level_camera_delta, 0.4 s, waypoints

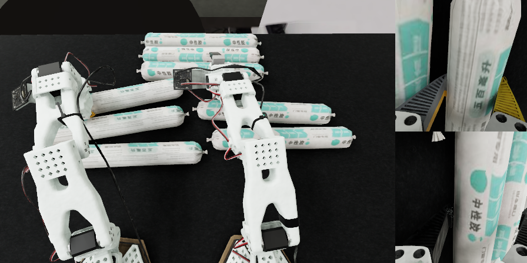R 49 425 347, -10 77 62, -6 -63 77, 55. L -222 429 262, -5 99 15, -26 -16 95, 40. Camera 455, 2 90 43, 100 -2 0

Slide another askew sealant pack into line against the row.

R531457480502500500501 L543501511499500499484
